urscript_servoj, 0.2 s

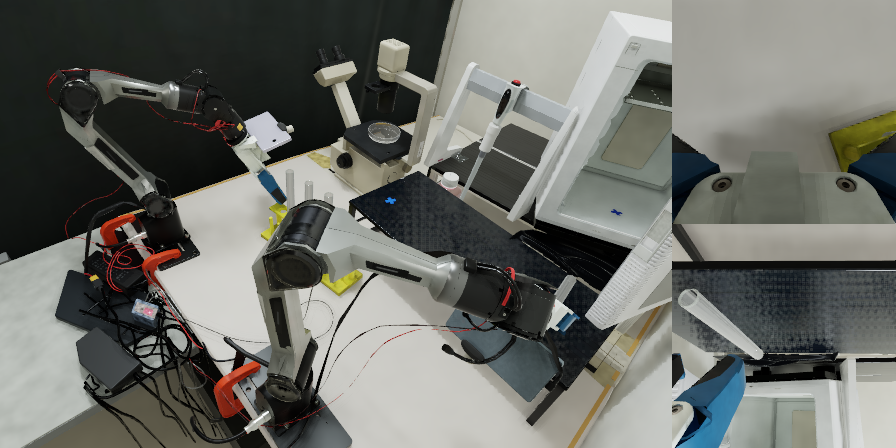R joints -56 84 -72 46 63 -111, 378 -494 216, 73 1 -69, 1 100 2, 41. L joints -15 68 -42 3 41 132, 287 209 70, 50 -18 -85, -21 -97 8, 142. Camera -196 -567 761, 51 54 -67, 77 -63 7
servoj([-0.9792, 1.4707, -1.2508, 0.8048, 1.1034, -1.9422]) # right
rq_move(182) # right
servoj([-0.2617, 1.1861, -0.7316, 0.0592, 0.7085, 2.2998]) # left
rq_move(0) # left

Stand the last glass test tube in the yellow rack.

servoj([-1.0001, 1.5010, -1.2676, 0.8305, 1.1281, -2.0271]) # right
rq_move(180) # right
servoj([-0.2656, 1.1900, -0.7243, 0.0703, 0.7218, 2.2998]) # left
